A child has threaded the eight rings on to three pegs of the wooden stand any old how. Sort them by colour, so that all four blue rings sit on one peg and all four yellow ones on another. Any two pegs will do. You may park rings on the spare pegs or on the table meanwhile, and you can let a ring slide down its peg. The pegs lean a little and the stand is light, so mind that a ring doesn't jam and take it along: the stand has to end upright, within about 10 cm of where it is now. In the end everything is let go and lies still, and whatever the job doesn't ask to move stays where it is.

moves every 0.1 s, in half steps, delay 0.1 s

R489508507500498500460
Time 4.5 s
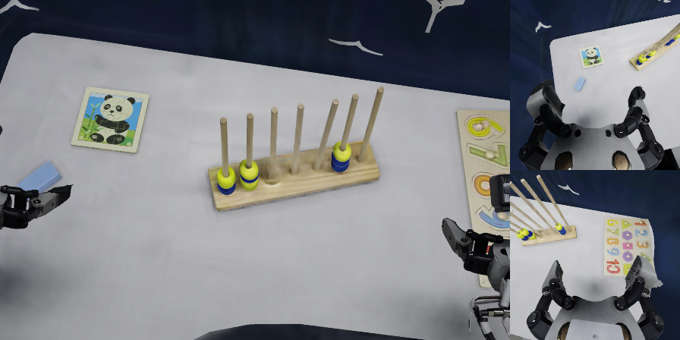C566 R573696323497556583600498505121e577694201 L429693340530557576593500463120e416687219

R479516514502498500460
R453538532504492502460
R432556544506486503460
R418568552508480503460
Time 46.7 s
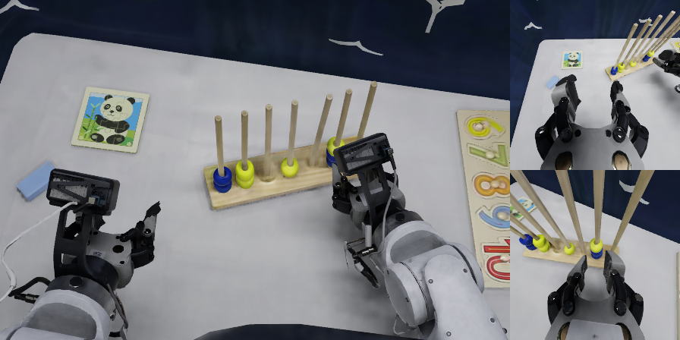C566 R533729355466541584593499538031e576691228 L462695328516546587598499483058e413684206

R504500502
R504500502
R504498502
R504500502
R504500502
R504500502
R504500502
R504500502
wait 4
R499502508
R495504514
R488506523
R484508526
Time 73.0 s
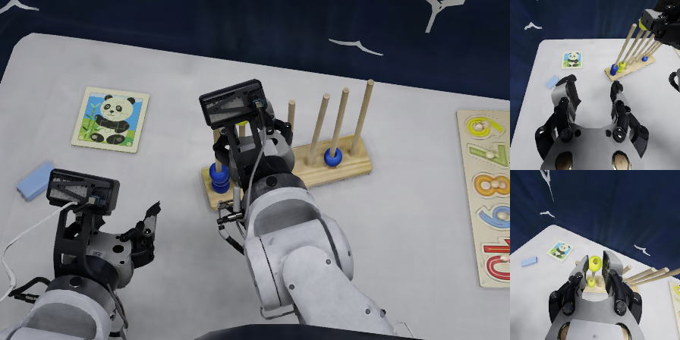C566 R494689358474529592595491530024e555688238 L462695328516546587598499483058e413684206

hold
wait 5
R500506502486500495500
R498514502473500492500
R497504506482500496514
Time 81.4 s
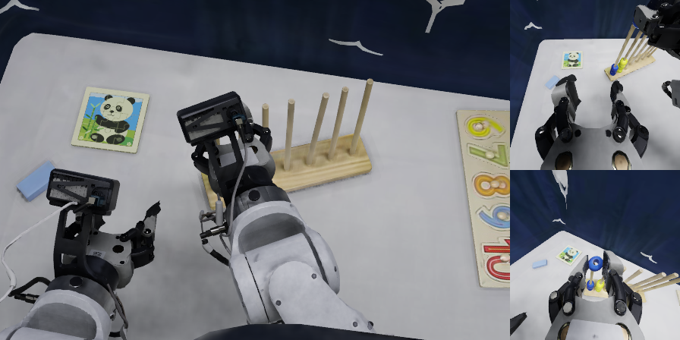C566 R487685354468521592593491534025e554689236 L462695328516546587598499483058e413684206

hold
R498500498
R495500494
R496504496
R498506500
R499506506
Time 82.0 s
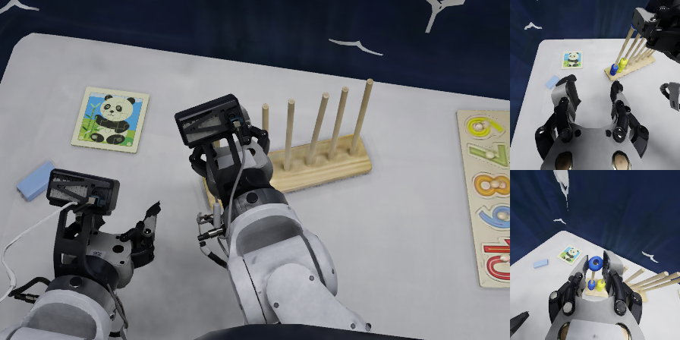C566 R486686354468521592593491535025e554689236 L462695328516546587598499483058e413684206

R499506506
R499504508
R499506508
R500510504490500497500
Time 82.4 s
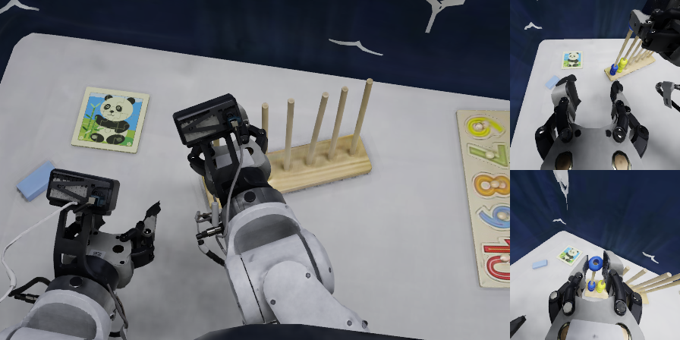C566 R486688355468522592593491535025e553689237 L462695328516546587598499483058e413684206

R502514500481500494500
R502502502488500495500
R500496502
R502496502
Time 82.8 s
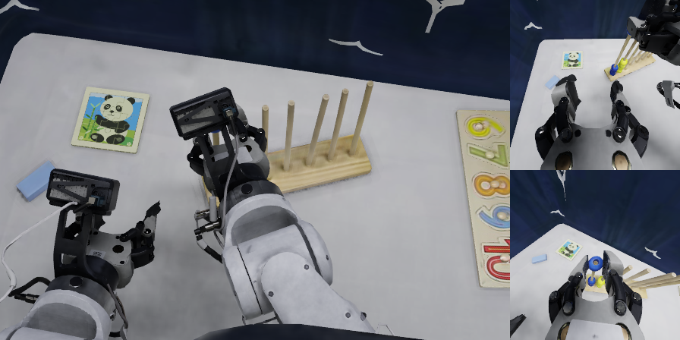C566 R486689355469529590593491535025e553688238 L462695328516546587598499483058e413684206

R502496502
R502496502
R502496502
R502496502
R502496502
R502496502
hold
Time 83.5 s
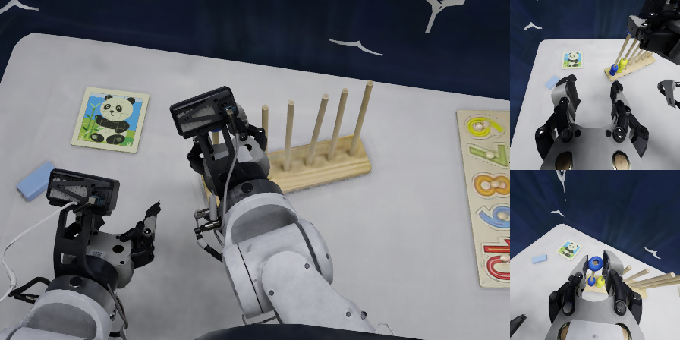C566 R486689355469529590593491535025e552688238 L462695328516546587598499483058e413684206

hold
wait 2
R500506502488502495500
R498514502475502490500
R498506504481500494514
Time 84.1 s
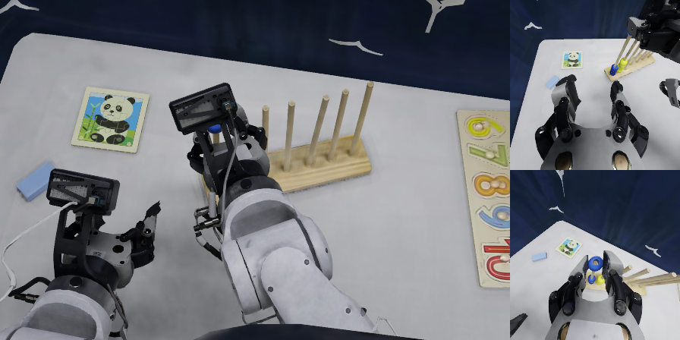C566 R486691355470539587593491536025e552687240 L462695328516546587598499483058e413684206

R499500506490500497508
R505502486
R511500467
R534504453
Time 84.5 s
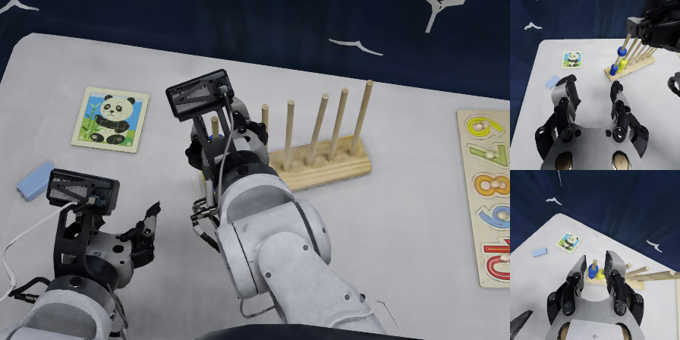C566 R487689353471542586593492536033e553686241 L462695328516546587598499483058e413684206

R551510447
R587510466498500500540
R617510485496502502540
R639510501496504502535
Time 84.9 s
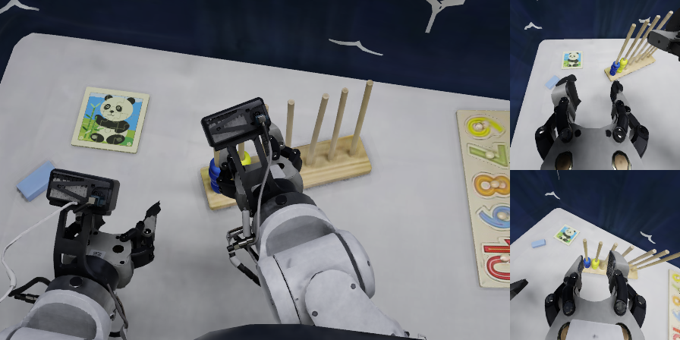C566 R502690346470543585593493536064e563690233 L462695328516546587598499483058e413684206

R637510504496504502516
R639510505496506502506
R637508506496504502500
R637508508496504502500
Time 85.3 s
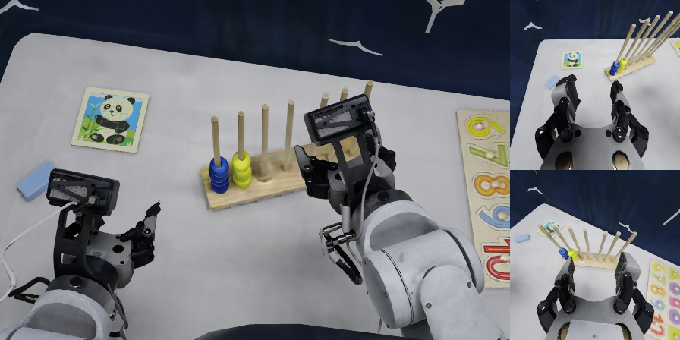C566 R528692347470545584593497536079e576690228 L462695328516546587598499483058e413684206

R637506508496504502500
R619506505
R603508505498504500500
R568510502
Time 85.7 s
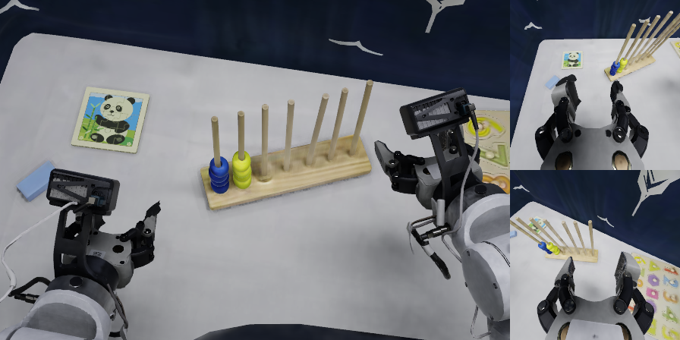C566 R553692348470546584594499534079e587688225 L462695328516546587598499483058e413684206

R544508502
R518508500
R508508499
R502506498
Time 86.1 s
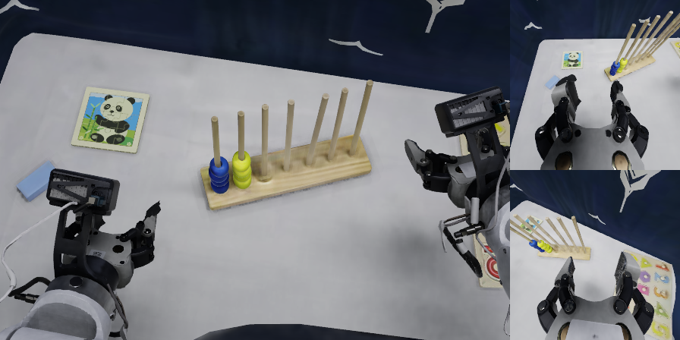C566 R557692349471546584594499534079e589688224 L462695328516546587598499483058e413684206

R502506500
R502506500
R502504500
hold
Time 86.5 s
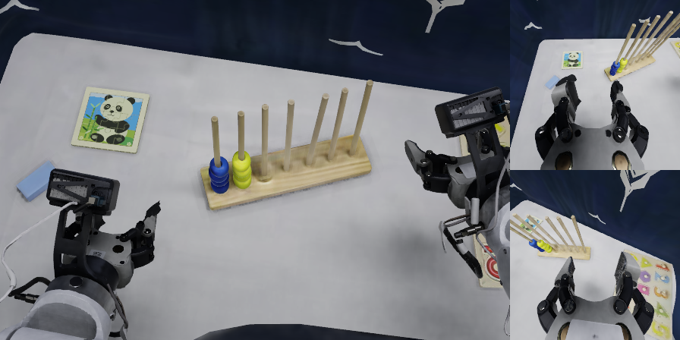C566 R557692349471546584594499534079e589688224 L462695328516546587598499483058e413684206

R500504500
R500504498
R502504498
R502504500
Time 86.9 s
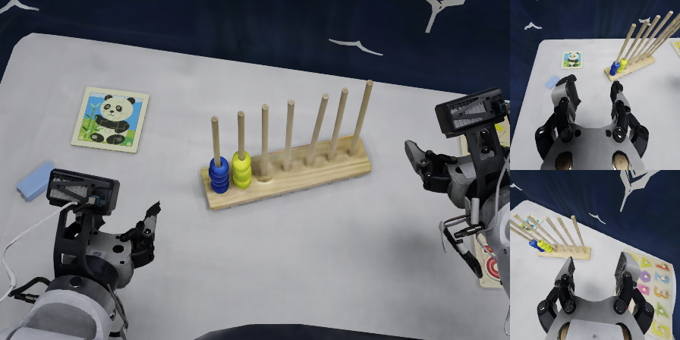C566 R557692349471546584594499534079e589688224 L462695328516546587598499483058e413684206

R502504500
R500504500
R500504498
R500504498
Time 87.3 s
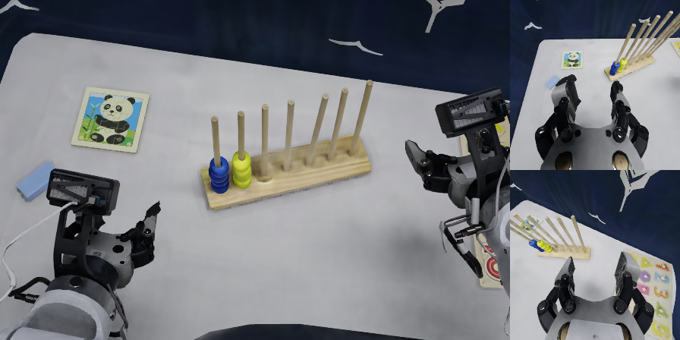C566 R557692349471546584594499534079e589688224 L462695328516546587598499483058e413684206

R500504500
R500504500
R500504500
R500504498
R500504498
R500504500
R500504500
done
